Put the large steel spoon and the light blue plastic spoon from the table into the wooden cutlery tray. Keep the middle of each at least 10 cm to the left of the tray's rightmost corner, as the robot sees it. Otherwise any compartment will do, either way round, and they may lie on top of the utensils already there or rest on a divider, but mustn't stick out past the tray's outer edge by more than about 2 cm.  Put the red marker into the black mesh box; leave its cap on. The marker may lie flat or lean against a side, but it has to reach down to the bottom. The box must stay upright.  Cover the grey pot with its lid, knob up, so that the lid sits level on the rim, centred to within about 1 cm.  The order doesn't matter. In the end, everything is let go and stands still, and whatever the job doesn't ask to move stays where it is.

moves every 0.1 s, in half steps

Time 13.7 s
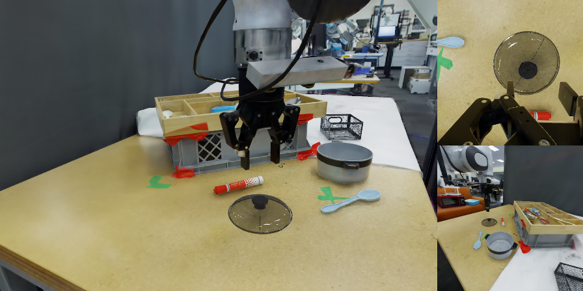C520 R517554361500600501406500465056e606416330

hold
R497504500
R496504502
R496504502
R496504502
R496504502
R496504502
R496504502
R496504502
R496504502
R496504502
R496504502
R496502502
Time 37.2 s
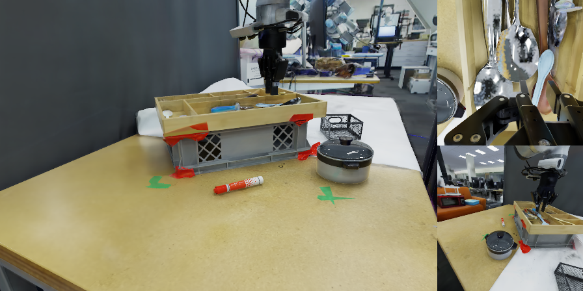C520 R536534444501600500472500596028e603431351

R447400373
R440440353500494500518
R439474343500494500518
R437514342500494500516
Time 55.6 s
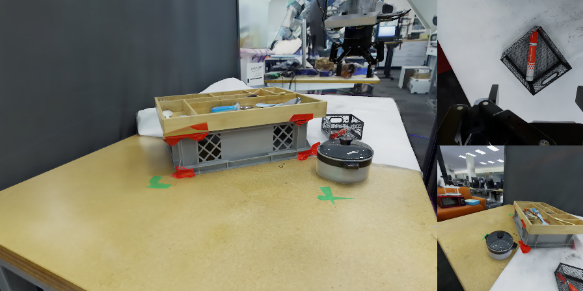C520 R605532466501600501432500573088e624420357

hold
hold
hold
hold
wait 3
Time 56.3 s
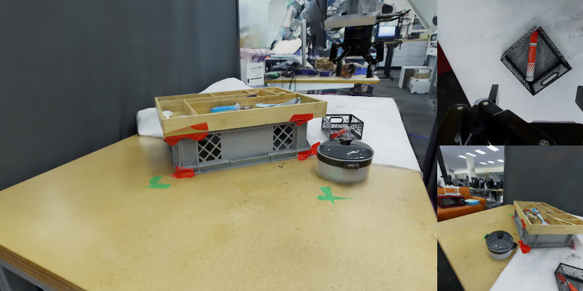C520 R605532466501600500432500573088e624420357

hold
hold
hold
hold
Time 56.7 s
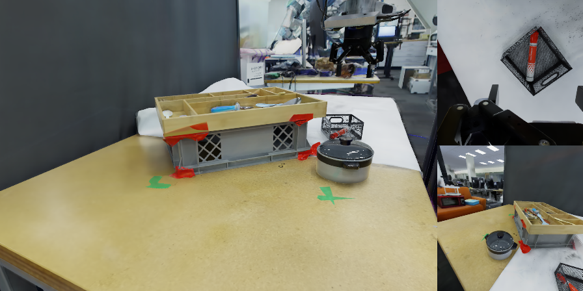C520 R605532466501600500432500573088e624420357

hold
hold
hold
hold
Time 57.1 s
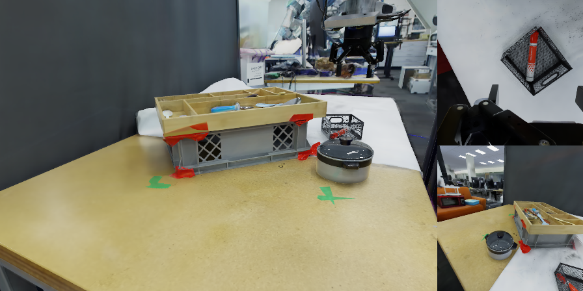C520 R605532466501600500432500573088e624420357

done
